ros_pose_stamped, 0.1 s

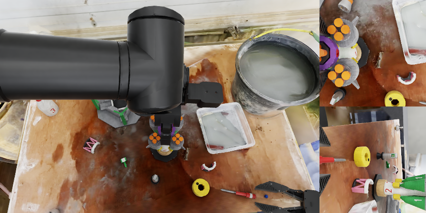R 166 -323 32, 26 91 -32, 96 -28 0, 41. L 353 -36 202, 0 0 -100, -99 11 0, 48. Camera 155 -5 761, 44 -3 -90, -7 -100 0
right_pose: {position: {x: 0.1661, y: -0.3231, z: 0.0319}, orientation: {x: -0.648, y: -0.488, z: -0.467, w: 0.352}}
right_gripper: {position: 0.0407}
left_pose: {position: {x: 0.3529, y: -0.0363, z: 0.2019}, orientation: {x: -0.666, y: 0.746, z: 0.001, w: 0.002}}
left_gripper: {position: 0.0481}

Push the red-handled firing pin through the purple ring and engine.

right_pose: {position: {x: 0.1672, y: -0.3170, z: 0.0247}, orientation: {x: -0.648, y: -0.489, z: -0.466, w: 0.351}}
right_gripper: {position: 0.0395}
left_pose: {position: {x: 0.3530, y: -0.0353, z: 0.1999}, orientation: {x: -0.666, y: 0.746, z: 0.002, w: 0.002}}
left_gripper: {position: 0.0043}
